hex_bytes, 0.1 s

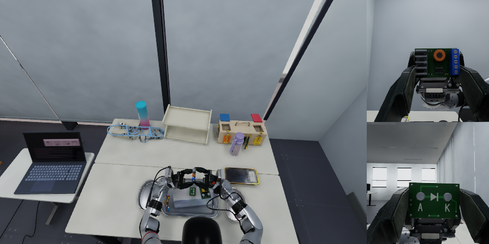R 50 751 381, -82 -57 8, 9 2 100, 56. L 37 769 382, 79 -61 -7, -9 -1 -100, 52. Camera 1052, 0 73 68, 100 0 0

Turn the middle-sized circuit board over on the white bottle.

8008008008008008007408008008008008008007B7
